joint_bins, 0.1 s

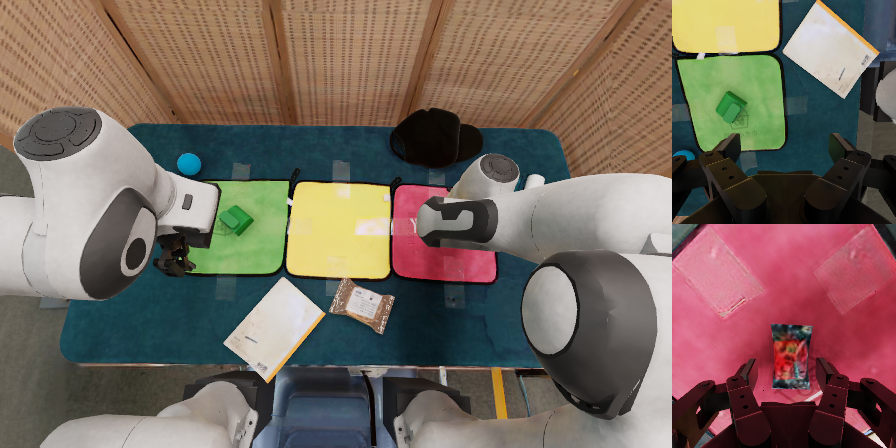R joints -10 20 3 -141 -4 161 81, 480 -301 27, 1 0 -100, -77 64 -1, 57. L joints 0 -41 -2 -154 1 113 45, 328 246 308, 0 3 -100, -100 4 0, 85. Camera 159 -14 879, 35 1 -94, 4 -100 0

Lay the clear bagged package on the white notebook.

125 124 128 133 132 119 116 172 122 130 121 122 122 139 122 255
